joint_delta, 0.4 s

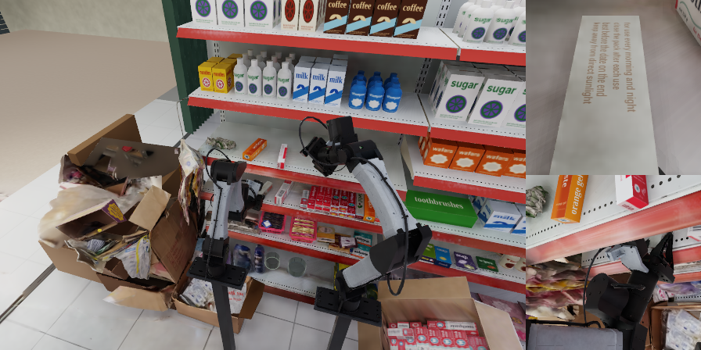R joints 36 67 94 -60 -6 53, 241 -34 395, 61 57 -55, 3 -71 -70, 66. L joints 2 124 31 73 16 5, 440 196 13, 91 -25 -33, -26 -97 1, 28. Camera -564 -102 914, 77 22 -60, 27 -96 0

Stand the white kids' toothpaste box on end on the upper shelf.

R500500500500500500499 L526363398465531506493
